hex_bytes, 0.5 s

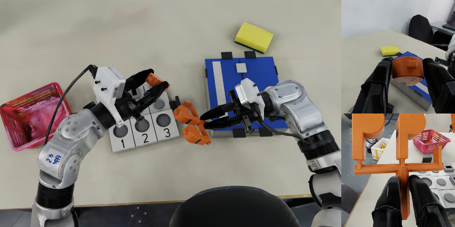R 74 513 213, -96 17 -24, -24 4 97, 14. L -31 446 273, 75 3 66, 65 -14 -74, 30. Camera 682, 0 91 41, 100 0 0

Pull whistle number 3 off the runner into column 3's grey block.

8027FF805800800800FFF6486538E0C486AC744FFF
